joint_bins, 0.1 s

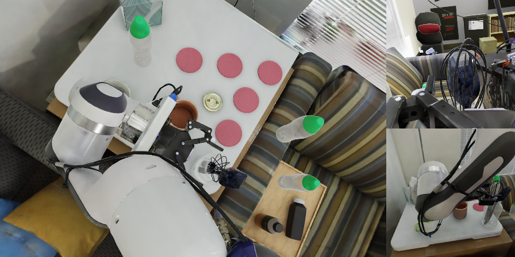R joints 24 62 8 -70 -43 51 -18, 472 79 230, -50 -86 -4, -86 50 -12, 88. Camera 456 216 852, 17 -15 -97, -2 -99 14

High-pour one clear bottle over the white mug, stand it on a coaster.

132 130 128 136 123 125 121 255
